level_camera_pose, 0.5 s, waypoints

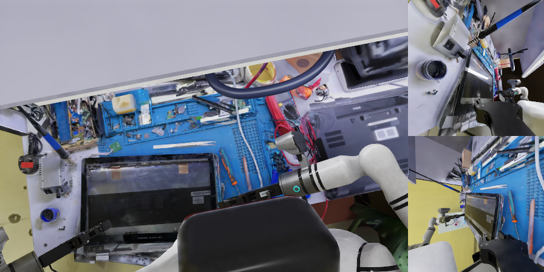R 59 781 -31, -82 50 -26, 48 87 15, 42. L -230 766 -86, 75 49 45, 46 -87 17, 64. Camera 850, 0 99 16, 100 0 0
R515695242418550474548587515042 L442691229575549545546413517064

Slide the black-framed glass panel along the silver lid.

R515695242417550474548587515043 L424694237559568543564428525064
